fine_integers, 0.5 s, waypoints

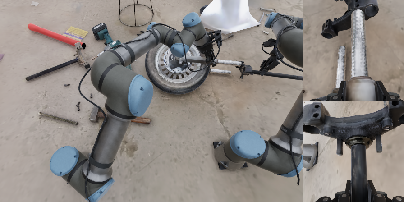R 429 -661 85, -52 63 -57, 65 -14 -75, 25. L 480 -369 165, -13 -56 -82, -97 23 1, 46. Camera -162 19 952, 47 -2 -88, -8 -100 -2
42944,-66109,8507,-18496,-11594,1471,2511,47971,-36891,16481,16273,-20426,5088,4556

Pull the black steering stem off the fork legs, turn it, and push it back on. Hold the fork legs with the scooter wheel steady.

41963,-65449,8892,-15851,-8202,5294,8,47971,-36890,16480,16272,-20427,5089,557
